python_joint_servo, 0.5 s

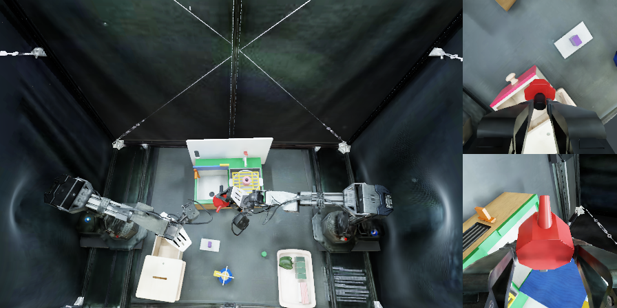R joints -9 -1 24 -7 12 -75, 77 35 207, 12 79 -60, 21 57 80, 56. L joints -17 -16 23 4 79 -65, -68 201 203, 5 -6 -100, -69 -72 1, 13. Camera -219 17 1239, 44 -1 -90, 1 -100 2
right.servo_j([-0.150, -0.014, 0.416, -0.120, 0.209, -1.314])
right.gripper.move(0.056)
left.servo_j([-0.291, -0.277, 0.409, 0.076, 1.380, -1.131])
left.gripper.move(0.013)

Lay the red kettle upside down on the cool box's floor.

right.servo_j([-0.178, 0.261, -0.104, -0.154, 0.886, -1.887])
right.gripper.move(0.015)
left.servo_j([-0.086, -0.378, 0.696, -0.308, 1.258, -1.380])
left.gripper.move(0.000)
